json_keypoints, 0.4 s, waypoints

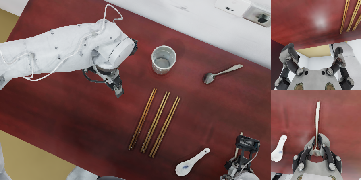R 340 -311 22, 42 5 -91, 11 -99 0, 8. L 390 200 185, -21 7 -97, -32 -95 0, 120. Camera 217 19 1142, 19 8 -98, 39 -92 0
{"right": {"points": [289.1, -316.3, 130.5, 338.2, -296.8, 21.9, 341.2, -324.4, 21.9]}, "left": {"points": [415.5, 191.6, 301.9, 367.6, 133.4, 185.2, 412.5, 266.0, 184.6]}}

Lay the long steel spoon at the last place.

{"right": {"points": [287.0, -316.3, 125.8, 335.2, -286.9, 17.4, 340.3, -332.8, 17.1]}, "left": {"points": [415.4, 191.4, 302.1, 367.4, 133.2, 185.4, 412.3, 265.9, 184.8]}}
